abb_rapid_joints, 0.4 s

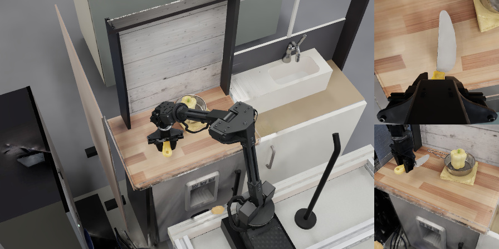R joints 24 14 20 1 56 35, 286 128 56, -2 -1 -100, -21 -98 1, 23. Camera -428 374 1196, 54 -23 -81, -40 -92 0
MoveAbsJ [24.1,14.3,20.2,0.7,55.5,34.7], vmax, fine, tool0;
g_MoveTo 23.5;

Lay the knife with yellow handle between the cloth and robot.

MoveAbsJ [15.8,10.6,24.9,1.0,53.9,58.2], vmax, fine, tool0;
g_MoveTo 0.0;
